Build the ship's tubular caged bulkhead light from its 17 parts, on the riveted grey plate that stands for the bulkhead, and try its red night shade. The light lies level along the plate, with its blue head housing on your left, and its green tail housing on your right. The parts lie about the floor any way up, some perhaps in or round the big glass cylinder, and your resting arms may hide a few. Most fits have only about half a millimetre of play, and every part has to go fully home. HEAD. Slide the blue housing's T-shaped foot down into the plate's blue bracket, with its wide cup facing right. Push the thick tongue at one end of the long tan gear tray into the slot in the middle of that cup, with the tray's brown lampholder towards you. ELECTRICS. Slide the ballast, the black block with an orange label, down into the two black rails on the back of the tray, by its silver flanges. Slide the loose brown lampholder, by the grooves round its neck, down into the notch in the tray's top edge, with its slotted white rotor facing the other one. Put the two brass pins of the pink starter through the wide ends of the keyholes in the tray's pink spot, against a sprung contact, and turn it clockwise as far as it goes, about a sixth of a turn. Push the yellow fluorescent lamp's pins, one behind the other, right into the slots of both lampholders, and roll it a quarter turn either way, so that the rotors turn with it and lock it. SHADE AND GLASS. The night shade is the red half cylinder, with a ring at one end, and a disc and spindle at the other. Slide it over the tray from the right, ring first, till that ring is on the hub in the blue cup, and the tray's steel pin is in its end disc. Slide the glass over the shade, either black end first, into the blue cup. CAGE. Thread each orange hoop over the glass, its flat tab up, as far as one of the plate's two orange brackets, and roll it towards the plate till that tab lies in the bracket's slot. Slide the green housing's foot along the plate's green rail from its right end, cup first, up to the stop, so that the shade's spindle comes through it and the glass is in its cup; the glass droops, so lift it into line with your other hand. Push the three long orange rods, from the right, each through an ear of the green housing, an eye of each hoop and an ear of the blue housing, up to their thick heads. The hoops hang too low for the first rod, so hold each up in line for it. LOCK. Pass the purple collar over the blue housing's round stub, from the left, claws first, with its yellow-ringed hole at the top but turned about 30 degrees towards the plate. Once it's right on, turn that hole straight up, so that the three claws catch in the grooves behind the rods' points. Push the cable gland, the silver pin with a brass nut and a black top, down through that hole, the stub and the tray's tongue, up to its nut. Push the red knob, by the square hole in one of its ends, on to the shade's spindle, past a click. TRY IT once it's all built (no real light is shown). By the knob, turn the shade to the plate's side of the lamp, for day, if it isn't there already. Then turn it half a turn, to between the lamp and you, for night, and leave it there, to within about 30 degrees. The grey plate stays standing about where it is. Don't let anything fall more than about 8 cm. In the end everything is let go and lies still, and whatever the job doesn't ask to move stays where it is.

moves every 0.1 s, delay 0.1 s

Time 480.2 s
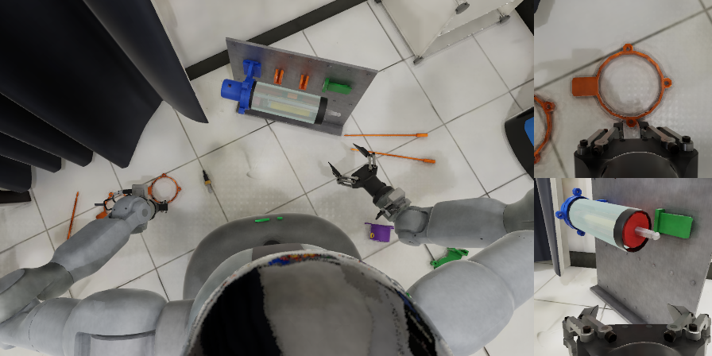C579 R558757320444535575579497561095e638650264 L409815285498598519600501507016e382675217

L502501500499500499487
L502501499499500500487
L502501499500500500487
L502501499
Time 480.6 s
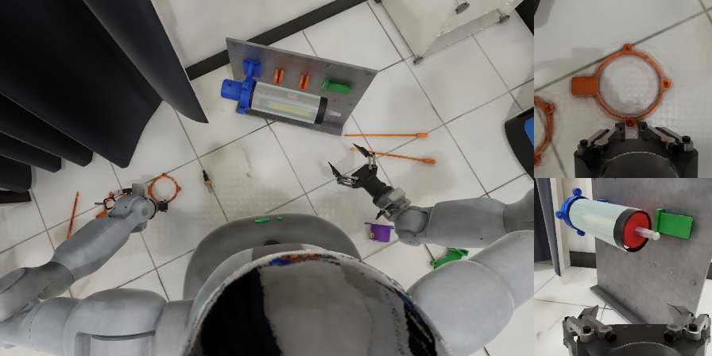C579 R558757320444535575579497561095e639650264 L409815285498598519600501507014e382675218

L502501499
L502501499
L502501499
L502501499
L502501499
L502501499
L502501499
L502501499
L502501499
L502501499
L502501499
L502501499
R493494497503493496460 L502486499
R486489495506487493460 L502470499
R482482495509481489460 L516456504505507496490
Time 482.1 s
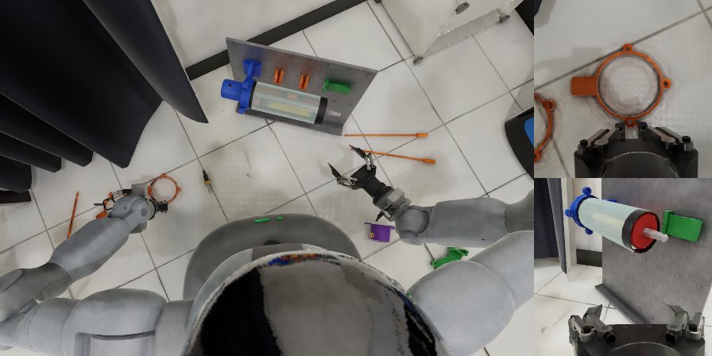C579 R556756319439535572574492567075e639649263 L408812284498598519600501508014e380672217

R478479493511476486460e512483479 L533451507509514492490
R480478495513475485469e512483476 L549458506513521489490
R483476499514475486481 L557466508516525488490
R481476500513474486494 L559474502515526487490
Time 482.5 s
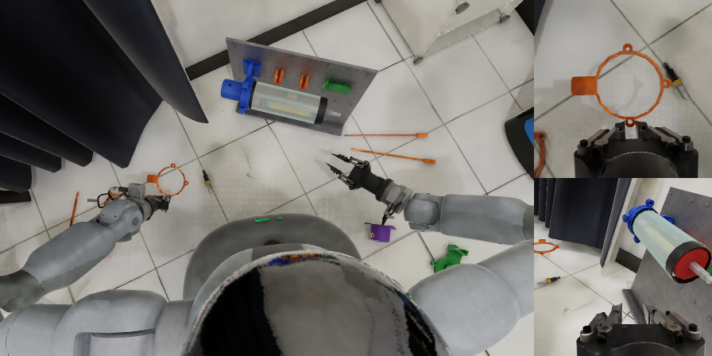C579 R547749313424539552541468585026e643642257 L421794289514593534598491484014e374659215

R481478499513474485500 L556476504516526487490
R481478498514474485500 L552478505516526488490
R480479497514474486500 L552478505516526488490
R480479498513474486500e501494497 L551477509516525488490
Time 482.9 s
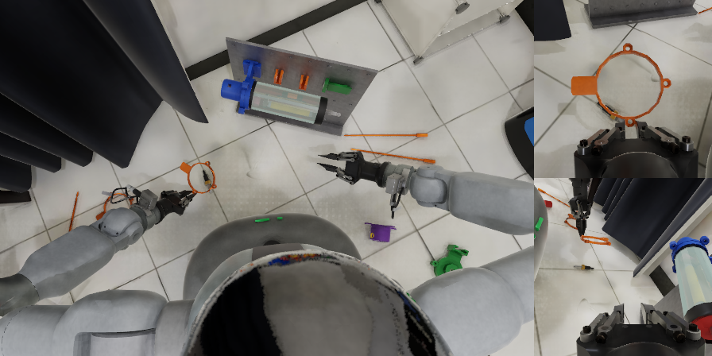C579 R539742310417549527497447585023e644636255 L444784293546577544581484444014e373658215

R479479498513473486500e500496501 L551477508516525488490e509523499
R479475501515473487500 L550476509516525488490e512528501
R477476499515473486500 L549475511516524487490
R475477496514473486500 L548473513517524488490
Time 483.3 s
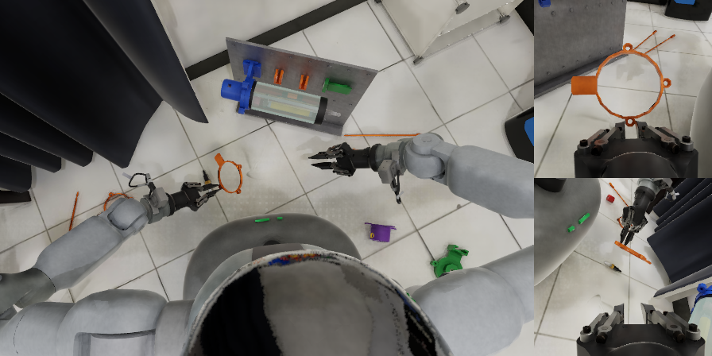C579 R533736308423564505453438564023e644633258 L467774296574556537550490414014e377667217

R474477495513472486500 L548473513517524488490
R473477494513471486500 L545475511515522489490
R472476493514471486500 L540478510514520491490e525532520
R473477492512474487500e479492536 L530484508510515493490e522526515
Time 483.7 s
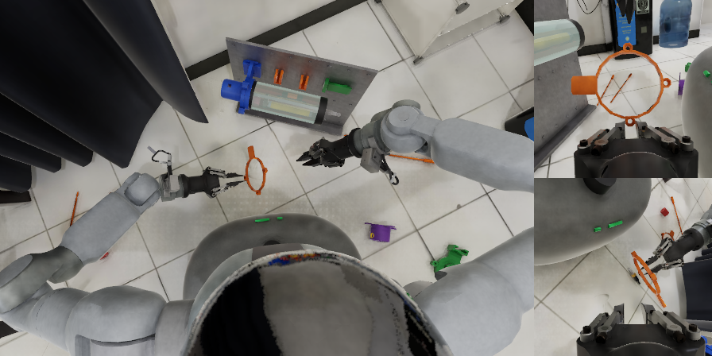C579 R525728305440579491422444527023e638628269 L487762301592535518517507402014e385679225

R474479493511476489500e477492535 L523486509508510494490
R477482496509481492500 L510494506504505498490
R482485497507486494500 L502499503
R489491497504493497500 L499502500
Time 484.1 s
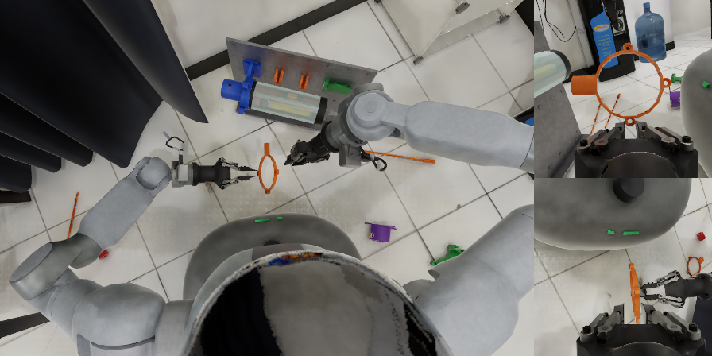C579 R517721302456589487411455495023e630624281 L495758304596527509505516401014e391686230

R494495499501497500500
R498498500
R498498502
R498498501
